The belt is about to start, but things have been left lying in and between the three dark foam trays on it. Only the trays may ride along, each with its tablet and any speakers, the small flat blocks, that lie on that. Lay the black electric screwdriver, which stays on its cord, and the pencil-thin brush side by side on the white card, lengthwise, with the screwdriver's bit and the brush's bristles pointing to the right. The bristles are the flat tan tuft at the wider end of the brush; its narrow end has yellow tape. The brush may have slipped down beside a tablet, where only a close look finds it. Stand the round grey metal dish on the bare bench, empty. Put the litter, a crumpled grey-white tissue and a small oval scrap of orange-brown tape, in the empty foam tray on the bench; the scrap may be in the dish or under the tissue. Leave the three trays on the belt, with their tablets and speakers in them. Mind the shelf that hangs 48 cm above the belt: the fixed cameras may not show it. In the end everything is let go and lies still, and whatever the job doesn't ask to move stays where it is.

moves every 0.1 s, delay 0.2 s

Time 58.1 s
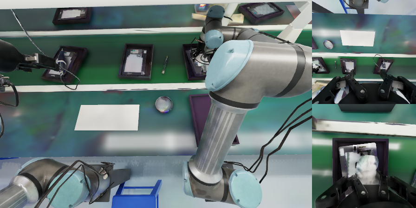C565 R565681410500600500400500493063 L401594324499590544400501497088

R500486501
R500490501
R500493501
R500495501
R500497500
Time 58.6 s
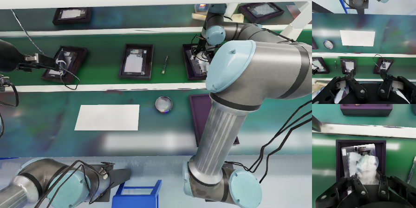C565 R565677410500600500400500493063 L401594324499590544400501497088

hold
hold
hold
R500502500
R500502500
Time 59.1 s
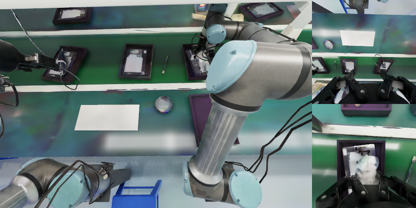C565 R565675410500600500400500493063 L401594324499590544400501497088

hold
hold
hold
hold
hold
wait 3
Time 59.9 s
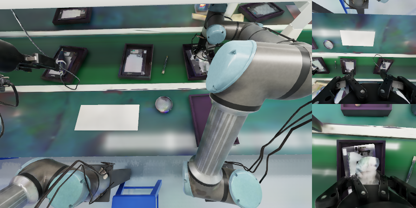C565 R565675410500600500400500493062 L401594324499590544400501497088

hold
hold
hold
hold
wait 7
R500499496
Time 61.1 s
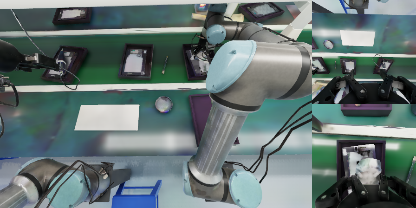C565 R565676410500600500400500493062 L401594324499590544400501497088

R502495486
R503491470
R506487450
R507484430
R506483410
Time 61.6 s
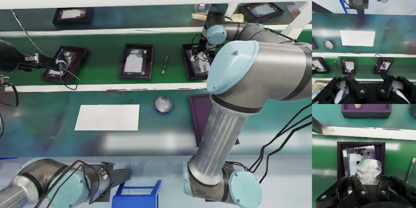C565 R566675407500600500400500493062 L401594324499590544400501497088

R504485392
R501490377
R497497366
R497501394
R493507391
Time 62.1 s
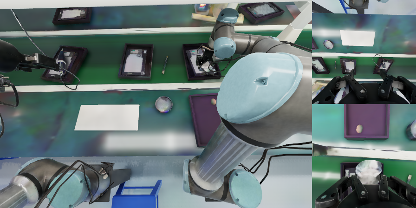C565 R568670380500600500400500493062 L401594324499590544400501497088

R490513390500501500490
R487519385
R485524385
R484527394
R485526410
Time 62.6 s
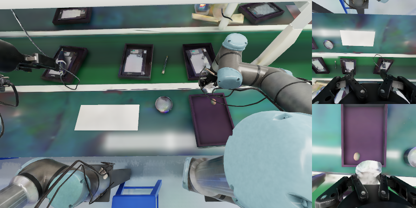C565 R567672345500600500400500493062 L401594324499590544400501497088

R488521433
R492515456
R495509475
R498505487
R499503493
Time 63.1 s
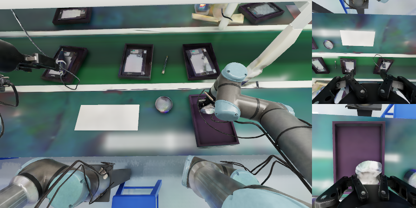C565 R563678321500600500400500493062 L401594324499590544400501497088

R500502497
R500501498
hold
hold
hold
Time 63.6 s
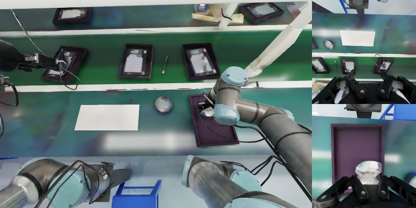C565 R563679318500600500400500494062 L401594324499590544400501497088

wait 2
R500505501
R500510500
R500515500
R499519500
R500518500
R500517500
R499512499
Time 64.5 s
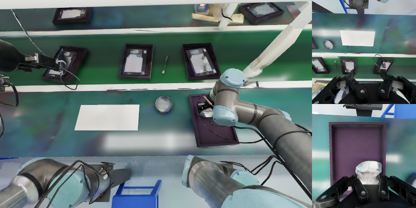C565 R563682318500600501400500494062 L401594324499590544400501497088

R499508499
R499505499
R499503500
hold
hold
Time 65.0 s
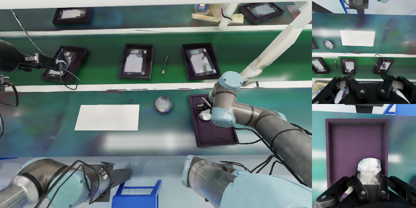C565 R563685318500600500400500494061 L401594324499590544400501497088

hold
hold
hold
R500494500
R501488500
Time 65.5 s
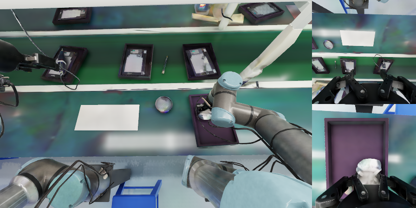C565 R563686318500600500400500494061 L401594324499590544400501497088

R501483500
R501479500
R501478500
R501477500
R501476501
R501476501
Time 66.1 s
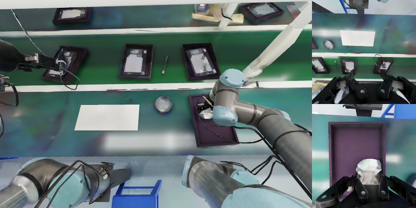C565 R563681318500600500400500493061 L401594324499590544400501497088

R501476501500500500526
R501476500500500500526
R501476500500500500526
R501476500500500500526
R501482500500500500521
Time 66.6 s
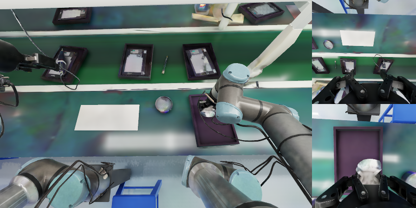C565 R563674318500600500400500493064 L401594324499590544400501497087

R501487500500500500507
R501492501
R501496501
R501497501
hold
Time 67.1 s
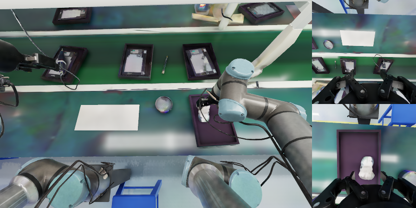C565 R563670318500600500400500493087 L401594324499590544400501497087

hold
hold
hold
hold
hold
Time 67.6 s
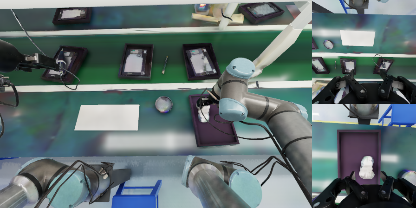C565 R563669318500600500400500493087 L401594324499590544400501497087

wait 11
L502502504
L509508517499500500500
L520519535498500499500
L533533556496500499500
L546549574494499499500
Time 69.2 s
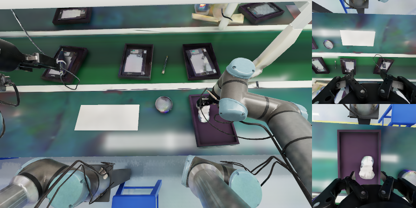C565 R563669318500600500400500493087 L402595325499590544400501497087

L559568588493499499500
L549557571494499499500
L556571575494499499500
L563586576494499499500
L551571560495499499500
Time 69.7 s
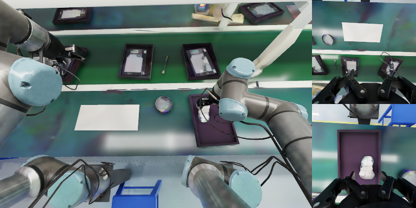C565 R563669318500600500400500493087 L414609346500592539400502496087

L558587561494499500500
L561600558493499500500
L549582544495499500500
L552592542495499500500
L551596536495499500500
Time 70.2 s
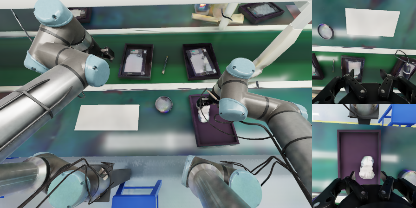C565 R563669318500600500400500493087 L431634366500594533400502495087

L550599531495499500500
L544593524495499500500
L534574516496500500500
L522549509
L513529505
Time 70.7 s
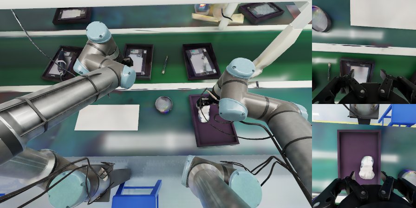C565 R563669318500600500400500493087 L445662377500596528400502494087

L507515503
L504507501
L502503501
L502501501
hold
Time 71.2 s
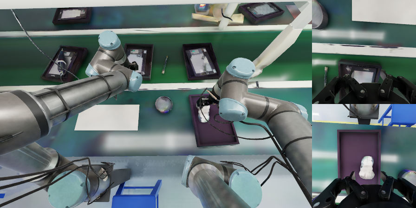C565 R563669318500600500400500493087 L449671379500597526400501494087

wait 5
L495500504499499501500
L484499515
L465498531497497502500
L441497550495496503500
L414497566492494503500
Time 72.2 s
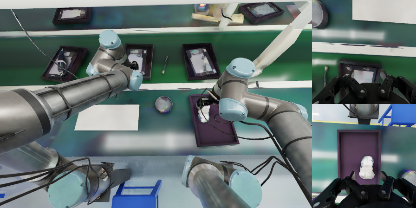C565 R563669318500600500400500493087 L449671381500597526400501494087

L385497577490493503500
L403498561492494502500
L382499561491493501500
L361500557490493500500
L385501544492494500500
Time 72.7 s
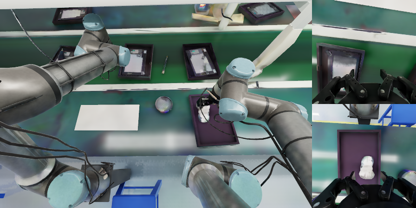C565 R563669318500600500400500493087 L424670399496598518401498488087

L362502539491493499500
L397502525494495499500
L375503520493494498500
L358504513492494497500
L383504508494495498500
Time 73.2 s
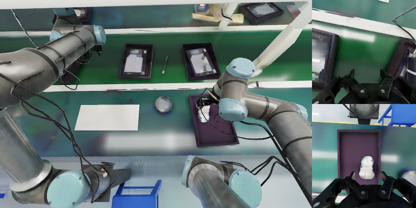C565 R563669318500600500400500493087 L387670412495599510402497482087

L374505500494495497500
L378505492494495497500
L385505488495495497500
L406505487496496497500
L436504489497497498500
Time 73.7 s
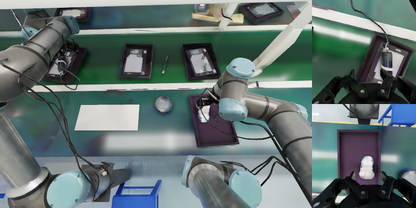C565 R563669318500600500400500493087 L350671413498600503403499476087

L462503492498498499500
L480502495
L490501497
L495501498
L497501499
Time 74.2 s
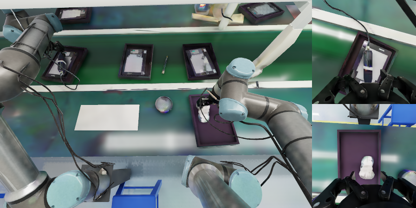C565 R563669318500600500400500493087 L331672410500600500404500473087

L498501499
hold
hold
hold
hold
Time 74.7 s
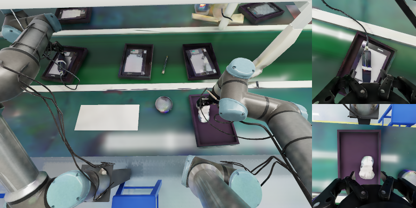C565 R563669318500600500400500493087 L330672410500600500404500473087

hold
L501505501500500500491
L500510501500501500491
L499515501500501500482
L499518501500501500482
L499520501500501500489
L499521501500501499491
L499521500
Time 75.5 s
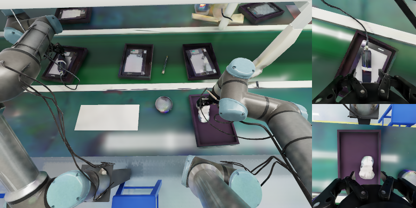C565 R563669318500600500400500493087 L330675410500600500403500474075

L499521500
L500521500
L500521500
L500519500
L500517499
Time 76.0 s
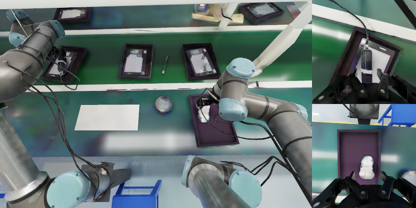C565 R563669318500600500400500493087 L330681410500600500403500475070

L500512499500500500460
L500508499500500500460
L500505500500500500460
L500503500
L500502500500500500460
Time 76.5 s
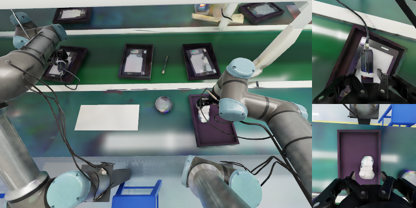C565 R563669318500600500400500493087 L330685410500600500403500475064

L500501500500500500460
L500501500500500500460
L500501500500500500460
L500501500500500500460
hold
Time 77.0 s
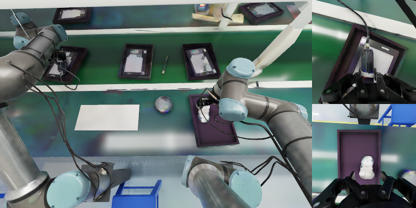C565 R563669318500600500400500493087 L330686410500600500403500475041

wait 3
L500495500
L500490500
L500484500
L500479499
L500475500
L500472501
L500472501
L500472501
